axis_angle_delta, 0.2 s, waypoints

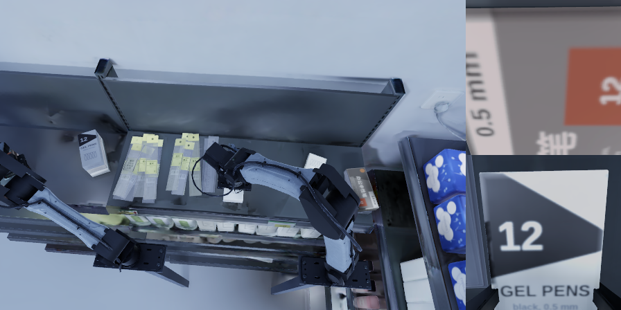R 253 12 45, 25 3 -97, 1 -100 -3, 58. L 227 772 4, 6 4 -100, 56 -83 0, 91. Camera -114 1 930, 47 2 -88, 7 -100 1

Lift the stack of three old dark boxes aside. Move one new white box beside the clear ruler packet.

right position: -0.3 -0.9 -2.4; rotation: -0.94 0.00 -0.34 2.5; gripper: 4.0
left position: -0.1 -0.5 0.0; rotation: -0.62 0.66 -0.42 1.1; gripper: 9.1
